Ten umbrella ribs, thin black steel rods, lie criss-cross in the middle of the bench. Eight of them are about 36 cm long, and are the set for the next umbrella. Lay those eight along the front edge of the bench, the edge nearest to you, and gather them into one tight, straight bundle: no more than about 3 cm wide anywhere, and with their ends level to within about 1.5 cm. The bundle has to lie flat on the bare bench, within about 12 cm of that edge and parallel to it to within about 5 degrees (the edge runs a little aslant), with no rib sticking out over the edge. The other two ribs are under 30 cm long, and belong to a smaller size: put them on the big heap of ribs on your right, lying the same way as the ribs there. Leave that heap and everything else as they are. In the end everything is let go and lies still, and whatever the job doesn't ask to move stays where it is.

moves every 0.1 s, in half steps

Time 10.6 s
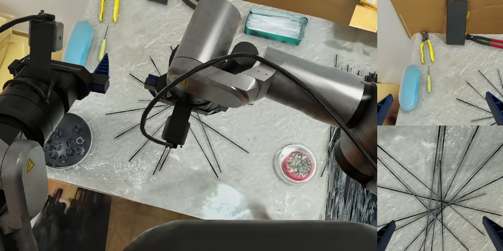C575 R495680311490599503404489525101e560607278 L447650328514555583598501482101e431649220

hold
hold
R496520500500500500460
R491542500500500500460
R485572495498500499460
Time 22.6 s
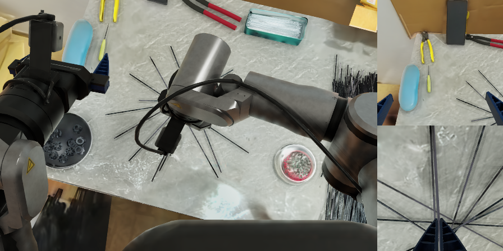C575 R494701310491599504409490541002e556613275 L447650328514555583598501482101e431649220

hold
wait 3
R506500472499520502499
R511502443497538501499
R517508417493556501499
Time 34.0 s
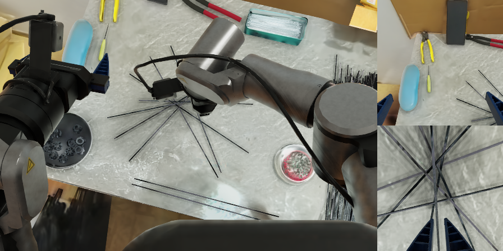C575 R505709326497599510480489597012e547608277 L447650328514555583598501482101e431649220

R504524497501502498488
R504512497498500499488
R504504500
R504504497
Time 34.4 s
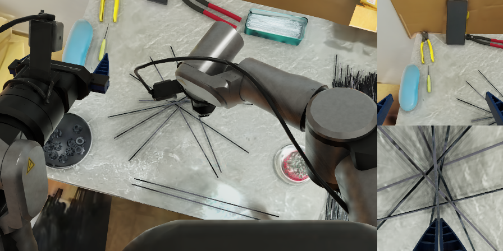C575 R505711326498599510480489597002e546609277 L447650328514555583598501482101e431649220

R503480495
R503458493
R510446489
R512446475
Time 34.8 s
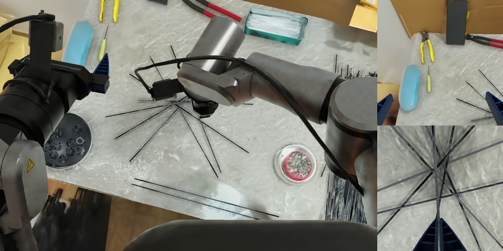C575 R506704323498600509481490598002e551606279 L447650328514555583598501482101e431649220

R509468482
R505488498
R503498504
R505498504
R505498503
R504498502
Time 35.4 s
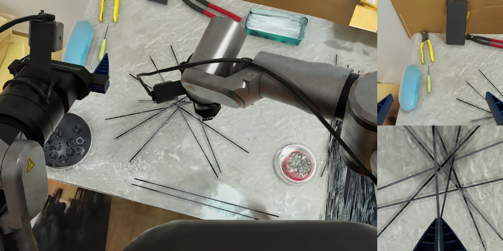C575 R506701321497600510480490597002e555603280 L447650328514555583598501482101e431649220

R503500504
hold
hold
hold
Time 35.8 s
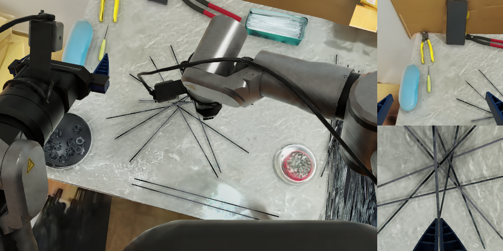C575 R507701322498599510480490597002e555603280 L447650328514555583598501482101e431649220

hold
R505500471500504500499
R512502446500508500499
R525504410495514502499
R534506386492522503499
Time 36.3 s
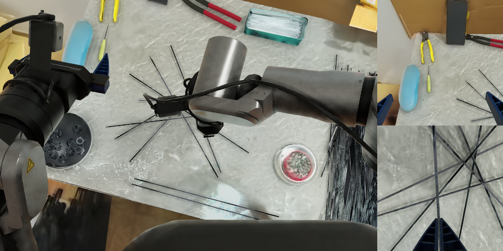C575 R509701309497600509490491599002e564603279 L447650328514555583598501482101e431649220

R535508373492526503499
R534508372492528503499e566526473
R534508370490528502499e561532469
R533508369489530504499
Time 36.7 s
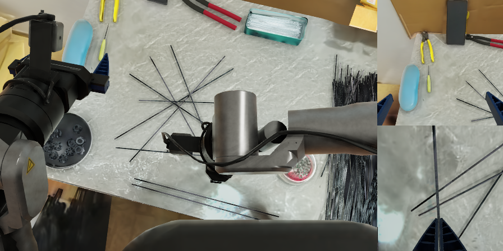C575 R515702284497600505512496599002e576607274 L447650328514555583598501482101e431649220

R532514371491526505499
R534522370492522503499
R528540398495512502499
R520554425
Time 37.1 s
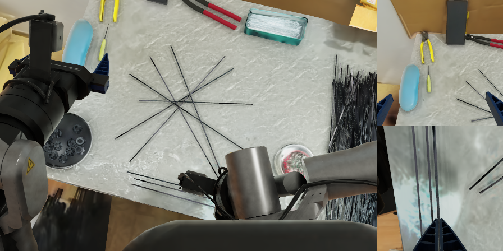C575 R521707263495600503524498597002e583613268 L447650328514555583598501482101e431649220

R512548459
R503534479
R501518498498502499514e491500505
R502508496498500499511e492494507
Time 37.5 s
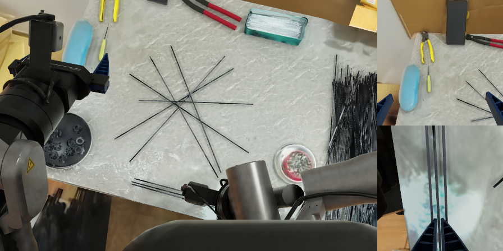C575 R521713259495600501525500597005e583616266 L447650328514555583598501482101e431649220

R502500501500500500508
hold
hold
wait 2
R498470504500498500500
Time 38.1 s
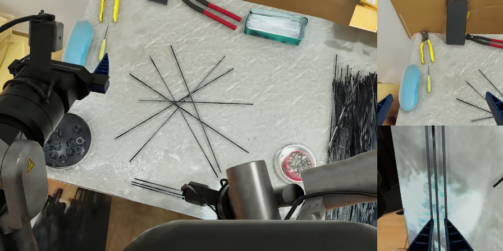C575 R522712259495600501524500597012e582615267 L447650328514555583598501482101e431649220

R497438507501496498500
R466434559506472501500
R441448603510450502500
R425470632514438502500
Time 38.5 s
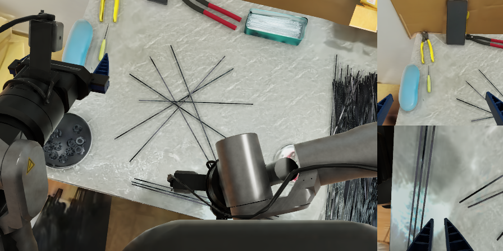C575 R514702272495600503498497600012e577607273 L447650328514555583598501482101e431649220

R425490632515430501500
R425498632515426501500
R428500630515426501500
R428500630515432501500
